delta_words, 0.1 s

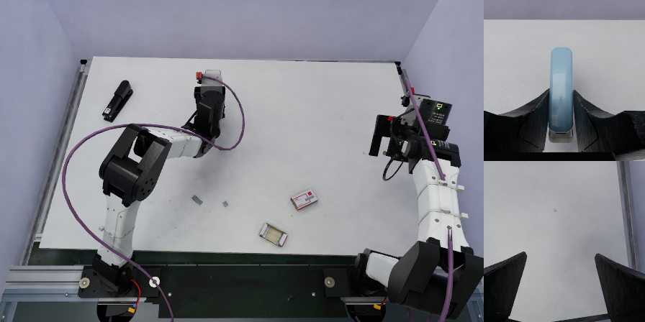R 397 770 477, 13 73 67, 98 0 -18, 94. L -87 857 709, -5 23 97, 100 4 4, 28. Camera 948, 1 87 49, 100 -1 0

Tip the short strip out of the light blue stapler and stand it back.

R right 0 L right 6 down 21 near 23 tipnear 6 cw 1 tipright 2 close 28
